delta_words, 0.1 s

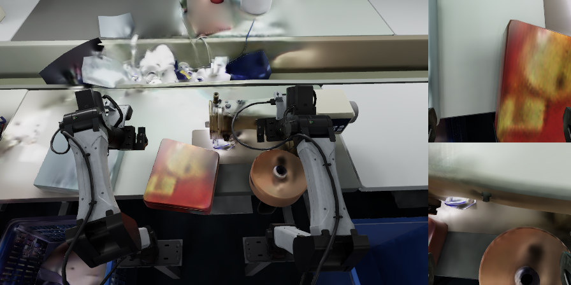R 191 601 454, -10 80 59, 99 3 12, 98. L -258 624 418, 12 89 43, 99 -12 -4, 98. Camera 881, 1 83 56, 100 -1 0

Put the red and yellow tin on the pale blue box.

R left 36 down 21 near 2 tipaway 3 ccw 1 tipleft 4 L right 6 down 21 away 8 tipaway 3 cw 5 tipright 5
